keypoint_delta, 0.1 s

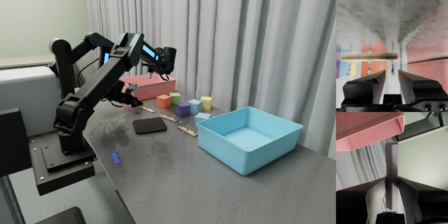R -92 237 1176, -49 19 85, -85 -30 -42, 20. L -163 438 1174, 71 44 54, -60 0 80, 24. Camera 470, 0 39 92, 100 1 0

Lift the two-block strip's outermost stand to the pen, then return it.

R500500500483494492517506509 L503505503502502495496502502
